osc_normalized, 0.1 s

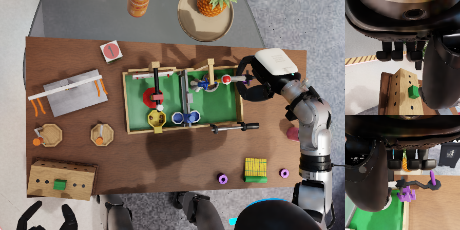R 384 -132 248, -5 26 -96, -99 -10 2, 13, tips -30 -81 202, -27 -111 211, -11 -72 124, 12 -75 124, 33 -86 130. L 68 334 306, 70 -11 -71, 15 99 0, 45, tips 3 73 201, 4 135 209, 10 76 122, 32 81 120, 54 87 122. Camera 314 189 1016, -4 -18 -98, 3 -98 18

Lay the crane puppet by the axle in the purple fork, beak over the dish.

[-0.004, -0.005, -0.013, 0.008, 0.010, -0.026, 1.00, 0.000, 0.000, 0.000, 0.000, 0.000, 0.000, 0.000, 0.000, 0.000, 0.000, 0.000, 0.000, 0.000, 0.000, 0.000, 0.000, 0.000, 0.000, 0.000, 0.000, 0.000, -0.02, 0.000, 0.000, 0.000, 0.000, 0.000, 0.000, 0.000, 0.000, 0.000, 0.000, 0.000, 0.000, 0.000, 0.000, 0.000]
